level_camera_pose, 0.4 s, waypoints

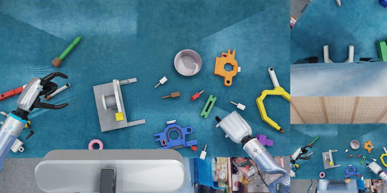R 321 1120 63, -7 100 -7, -68 0 74, 81, tips -22 77 135, -34 141 146, -35 76 91, -47 74 74, -61 70 60. L -254 882 163, 98 17 3, 1 -27 96, 77, tips 14 80 136, 30 141 150, 31 83 91, 43 84 73, 56 79 58. Camera 1152, 0 99 16, 100 0 0
R580780266493600493432500574081t500500500i500500500m500500500r500500500l500500500 L437721291598517503501473596077t500500500i500500500m500500500r500500500l500500500

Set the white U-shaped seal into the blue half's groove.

R580783265493599493432500574087 L437721291599517503501473596083t500501500i500499500
